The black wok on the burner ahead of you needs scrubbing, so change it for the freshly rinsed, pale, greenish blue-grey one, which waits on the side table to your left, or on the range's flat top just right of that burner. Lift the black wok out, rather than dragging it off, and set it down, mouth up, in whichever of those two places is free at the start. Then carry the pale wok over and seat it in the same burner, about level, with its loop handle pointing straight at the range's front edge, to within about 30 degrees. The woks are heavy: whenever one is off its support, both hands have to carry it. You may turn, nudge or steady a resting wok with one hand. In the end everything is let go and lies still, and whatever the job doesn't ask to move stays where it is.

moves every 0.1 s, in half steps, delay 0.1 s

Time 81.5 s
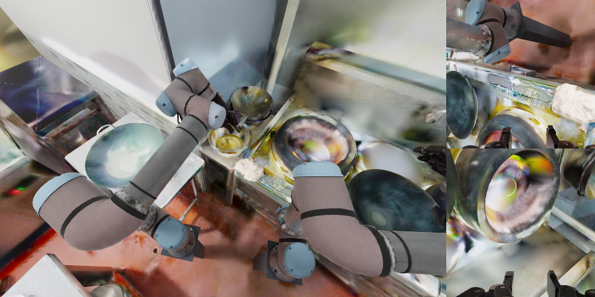C556 R680646338498557582436436543038 L504655371560577481431563536038

L268576473509476496500
L262584446510472494500
L312570451509478496500
L307580431509476496500
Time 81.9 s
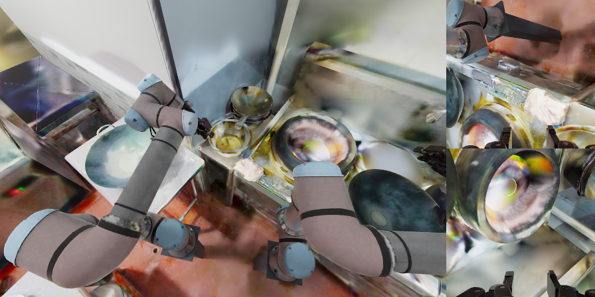C556 R680646338498557582436436543038 L476663367563577491429563532038

L317584413510474494500
L323590398510474494500
L341588395510474494500
L372578401509478496500
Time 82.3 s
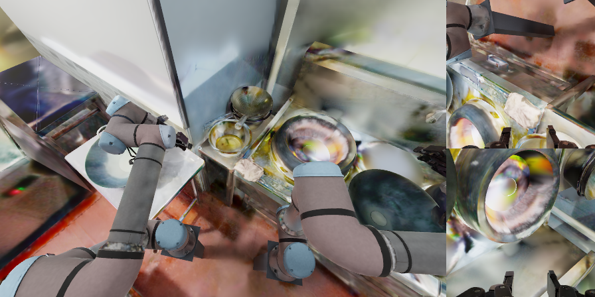C556 R680646338498557582436436543038 L457672359565576499427563527038

L411562422506482497500
L444542448505488498500
L469526469503494499500
L486516485
